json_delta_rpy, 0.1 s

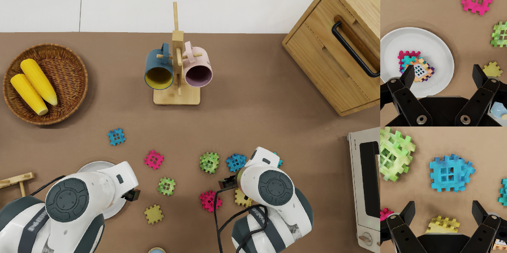R 451 -162 28, 3 2 -100, 29 -96 -1, 87. L 434 213 116, -1 2 -100, -32 -95 -2, 87. Camera 487 4 911, 15 -1 -99, -2 -100 1

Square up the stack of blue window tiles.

{"right": {"position": {"x": 2.8, "y": 0.4, "z": 1.1}, "rotation": {"roll": 0.0, "pitch": -0.1, "yaw": 4.2}}}
